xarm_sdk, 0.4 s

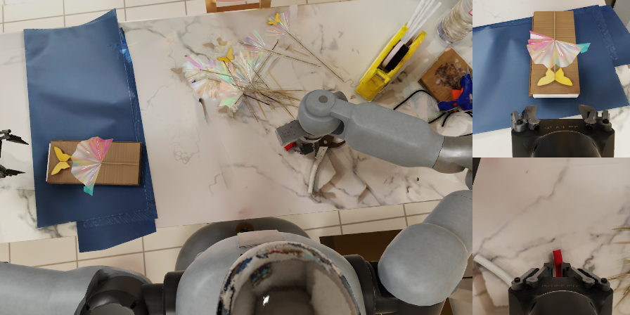R 329 -141 15, -3 9 -100, 95 30 0, 14. L 346 559 94, -5 -42 -91, -99 11 0, 73. Camera 89 39 1271, 17 -2 -98, -9 -100 0
right.set_servo_cartesian([328.8, -140.7, 15.0, 179.9, -5.2, 107.6])
right.set_gripper_position(117)
left.set_servo_cartesian([345.8, 559.4, 93.6, 179.7, -24.8, -96.3])
left.set_gripper_position(612)

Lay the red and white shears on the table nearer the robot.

right.set_servo_cartesian([327.6, -140.6, 11.9, 179.9, -5.2, 107.5])
right.set_gripper_position(257)
left.set_servo_cartesian([345.8, 559.3, 93.6, 179.8, -24.8, -96.4])
left.set_gripper_position(611)
